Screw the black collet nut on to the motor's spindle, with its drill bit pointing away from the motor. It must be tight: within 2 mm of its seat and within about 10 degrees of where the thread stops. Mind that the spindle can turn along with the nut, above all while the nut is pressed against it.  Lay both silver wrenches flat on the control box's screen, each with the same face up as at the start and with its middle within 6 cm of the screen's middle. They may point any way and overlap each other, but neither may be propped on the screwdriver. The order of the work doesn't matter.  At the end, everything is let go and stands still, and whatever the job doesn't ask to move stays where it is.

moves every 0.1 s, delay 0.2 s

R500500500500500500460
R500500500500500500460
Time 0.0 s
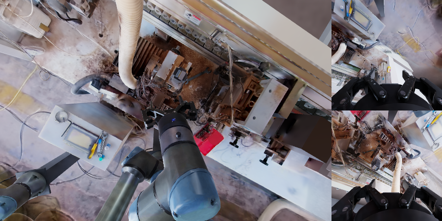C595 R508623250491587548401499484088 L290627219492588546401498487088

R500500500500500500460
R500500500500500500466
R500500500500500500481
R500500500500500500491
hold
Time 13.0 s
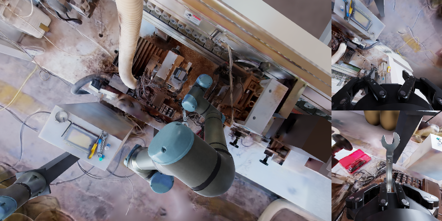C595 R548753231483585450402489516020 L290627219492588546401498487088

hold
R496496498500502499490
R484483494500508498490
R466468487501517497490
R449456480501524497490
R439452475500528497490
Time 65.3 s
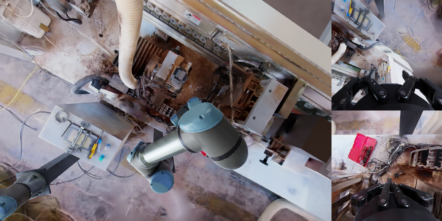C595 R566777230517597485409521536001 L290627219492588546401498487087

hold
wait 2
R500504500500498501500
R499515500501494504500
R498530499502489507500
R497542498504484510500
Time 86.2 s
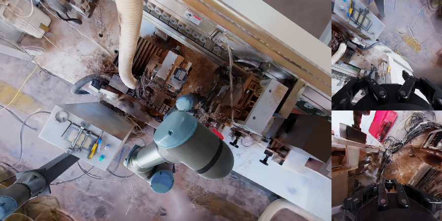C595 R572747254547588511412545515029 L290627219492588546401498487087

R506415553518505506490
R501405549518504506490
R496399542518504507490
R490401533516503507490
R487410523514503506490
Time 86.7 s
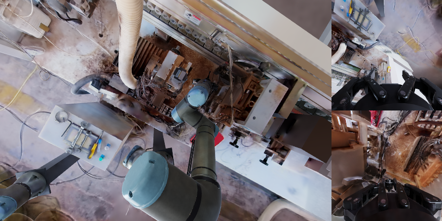C595 R575712276540586531410531531029 L290627219492588546401498487087

R487428514511502505490
R490454508507501503490
R495479503503501502490
R499495501
hold
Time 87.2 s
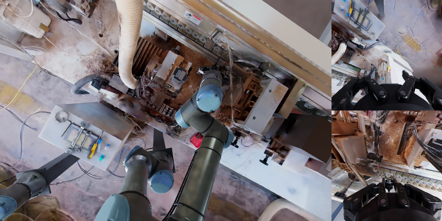C595 R570680285535582545409518538029 L290627219492588546401498487087

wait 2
R500502504
R498509515498501503490
R495520531494502507490
R489532546490504511490
R482544556487505512490
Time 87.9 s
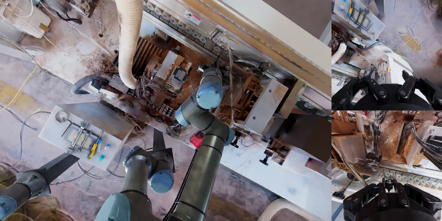C595 R569681288533584543409516539029 L290627219492588546401498487087

R473554562485506512490
R465562563483507511490
R458567559482507509490
R454569551482507507490
R453567541483505505490
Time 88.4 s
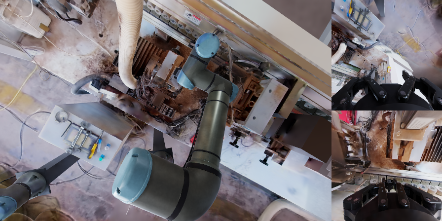C595 R558703315520596521411509545029 L290627219492588546401498487087

R456559531485505503490
R464547521488503501490
R476530512492502500490
R489514504496501500490
R497504501
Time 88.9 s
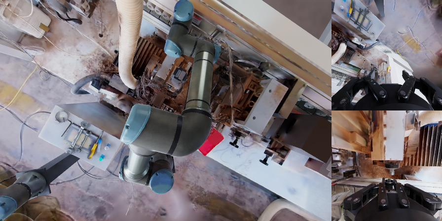C595 R540729331515599497414514549029 L290627219492588546401498487087

hold
hold
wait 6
R501504499498500497490
R501507499497500494490
R501508499496500492490
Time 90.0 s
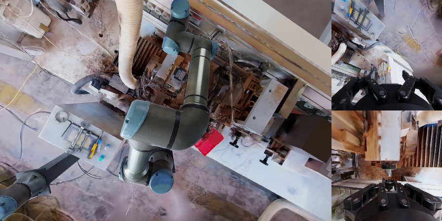C595 R538731332515599494415516550029 L290627219492588546401498487087

R501507500496500493490
R501506500496500494490
R501506500497500495490
R501505499498500495490
R501505499498500496490
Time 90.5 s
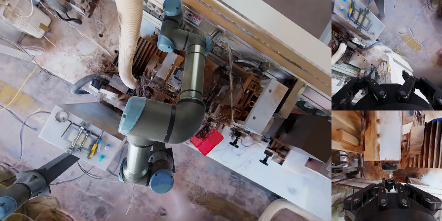C595 R539734332525596488417528548029 L290627219492588546401498487087

R500504500498500496490
R500503500498500497490
R500503500498500497490
R501503500498500497490
R500503500498500497490
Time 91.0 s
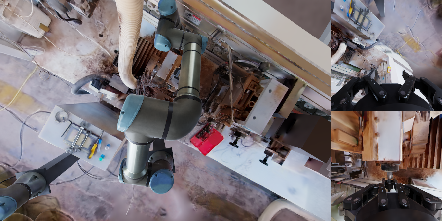C595 R539736331531594485419534547029 L290627219492588546401498487087

R500502500
R500502500499500498490
R501502500499500498490
R500503500498500497490
R500503500498500497490
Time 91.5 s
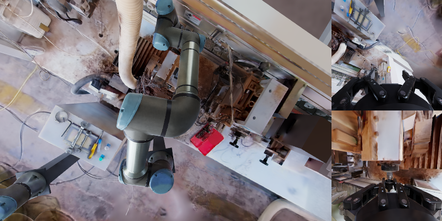C595 R539738331535592482421539546029 L290627219492588546401498487087

R500503500499500497490
R501502500499500498490
R500502500499500498490
R500503499498500497490
R500502500
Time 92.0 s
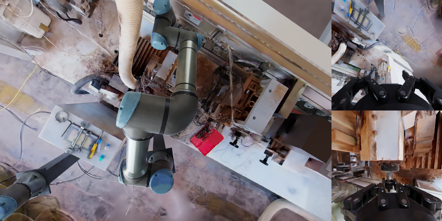C595 R539739331538590480422543546029 L290627219492588546401498487087

hold
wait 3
R499500499
R499500498
R498500497499500501490
R499499498
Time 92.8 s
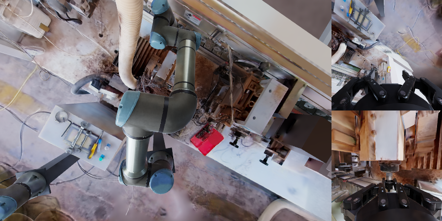C595 R539740331540589479423546545029 L290627219492588546401498487087

R499498498
R500498499
R499498498
R499497499
R499497499
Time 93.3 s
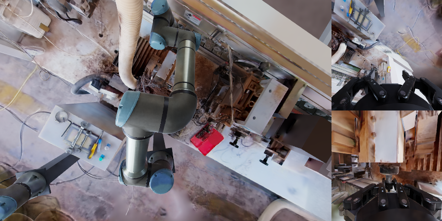C595 R539740330540589478423545544029 L290627219492588546401498487087

R500498499
hold
hold
hold
R500499500
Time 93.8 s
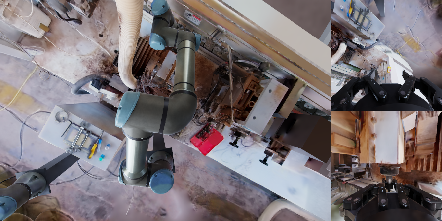C595 R538740329540589478423545544029 L290627219492588546401498487087

R500500500
R499500500
R499500499
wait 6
R500500499
hold
hold
hold
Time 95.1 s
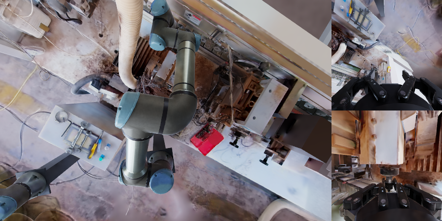C595 R538740329540589478423545545029 L290627219492588546401498487087

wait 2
R500500500497500495490
R500500499494500489490
R501500500492500485490
R501500500492500485490
R501500500492500486490
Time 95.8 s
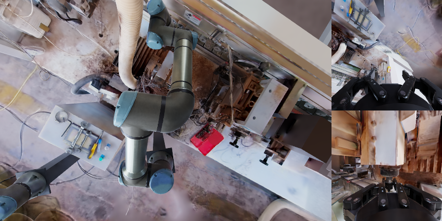C595 R538739328549583473428556541029 L290627219492588546401498487087

R501500500492500486490
R500500500495500491490
R499501499498500496490
hold
R499501498
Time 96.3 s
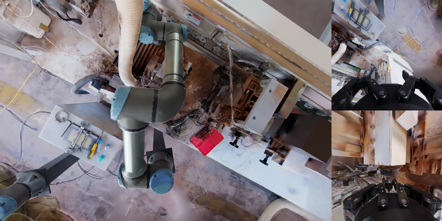C595 R538739328562571466439571535029 L290627219492588546401498487087

R499500498
R499500498
hold
hold
hold
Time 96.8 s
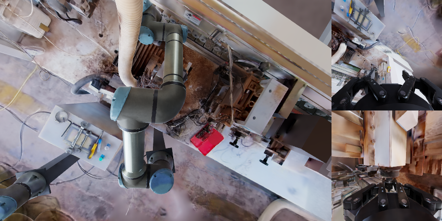C595 R538739328562571466439571535029 L290627219492588546401498487087

R499500499
R498500498
R499500498
R498501498504500507490
R498501499507500513490
R498501499510500518490
R500500500500500500490
R500500500500500500490
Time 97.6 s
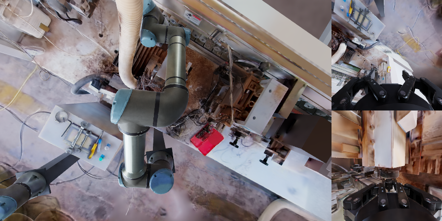C595 R538739328557576469435565539029 L290627219492588546401498487087

R501500502
R502500502
hold
R500500500
R500500500499500501490
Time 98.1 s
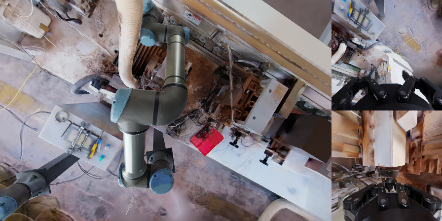C595 R538739328558575468435566538029 L290627219492588546401498487087

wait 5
R499500500
R499500499
R498500498
R498500498
R498500498503500506490
R498501498507500512490
R498501499509500516490
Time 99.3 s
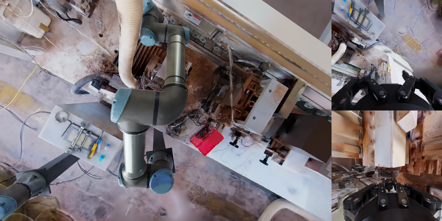C595 R538739327557576468435565538029 L290627219492588546401498487087

R499500499509500516490
R499500499509500516490
R498500499509500517490
R498500499509500517490
R498500499509499517490
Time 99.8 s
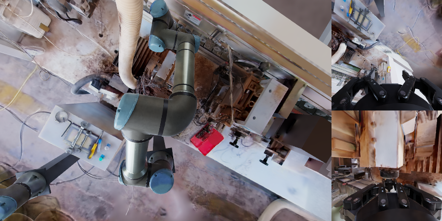C595 R537740328537591480422542546029 L290627219492588546401498487087

R498500499509500516490
R499500499509500516490
R499500498505500510490
R499500498502499504490
hold
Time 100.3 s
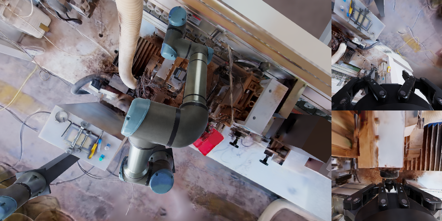C595 R537740328513599494414514550029 L290627219492588546401498487087

hold
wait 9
R500500499
R500500500
R501500500
R501500500496500493490
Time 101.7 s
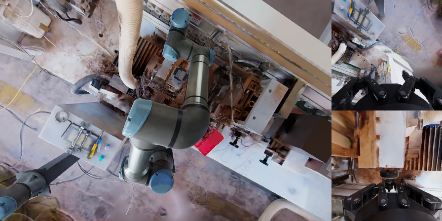C595 R537740328511599495414512549029 L290627219492588546401498487087

R501500500492500486490
R502500500489500481490
R501500499489500481490
R501500499490500481490
R501500499490500481490
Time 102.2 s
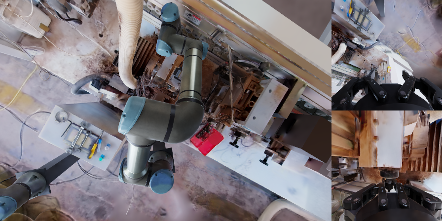C595 R537740328530594484419534547029 L290627219492588546401498487087

R501500500489500481490
R501500499489500481490
R501500499489500481490
R501500499490500481490
R501500500493500488490
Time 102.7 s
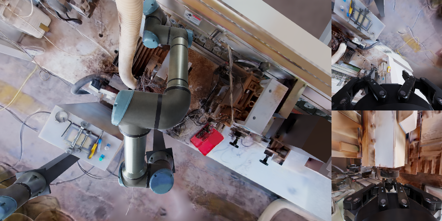C595 R538739327554579470432562539029 L290627219492588546401498487087

R500500500497500495490
hold
hold
hold
R500501499
